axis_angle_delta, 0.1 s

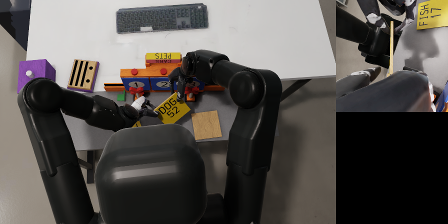R 415 -51 197, -62 21 -75, 76 39 -52, 38, tips -22 87 168, -23 143 175, -27 102 120, -46 104 116, -64 103 111. L 369 9 173, -7 -75 -66, 76 39 -52, 4, tips -5 99 162, -4 129 171, 7 100 122, 26 105 118, 44 108 116. Camera 55 -34 1146, 31 1 -95, -2 -100 -2

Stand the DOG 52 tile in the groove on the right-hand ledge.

right position: -0.5 0.3 -0.2; rotation: 0.00 -0.62 0.79 0.7; gripper: 0.0; thumb: 0.0 1.0 -0.3; index: 0.1 -1.1 -0.3
left position: 0.0 0.0 0.0; rotation: 0.18 -0.21 0.96 0.1; gripper: 0.0; index: 0.0 0.0 0.0
